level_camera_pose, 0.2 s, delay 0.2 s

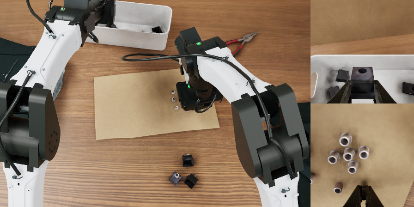R 91 886 400, 0 100 -2, 98 0 20, 7. L -152 758 635, 11 66 74, 99 1 -14, 24. Camera 910, -2 91 42, 100 2 0
R523722350500600498598500520007 L462690409511566574599501486024

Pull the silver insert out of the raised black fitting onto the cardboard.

R523722350501600498598500520000 L461697411511568572599500485000
